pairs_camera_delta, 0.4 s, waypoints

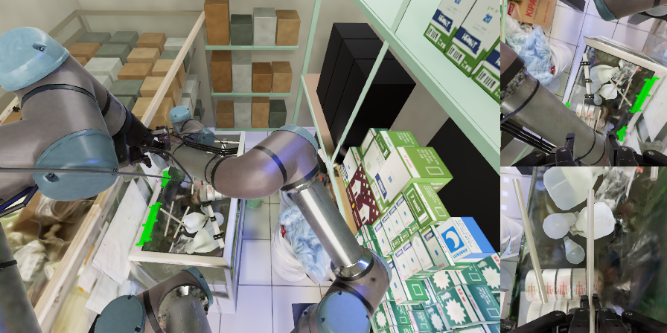R -260 11 1133, -1 67 75, -100 6 -7, 6. L -214 -19 561, 12 32 94, -94 34 0, 36. Camera 894, 1 -66 -75

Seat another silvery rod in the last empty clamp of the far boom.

R: position x=-1 y=-10 z=-12 rotation rx=+0.2 ry=-0.1 rz=+0.1 grip=-6 | L: position x=+0 y=+0 z=+0 grip=-1
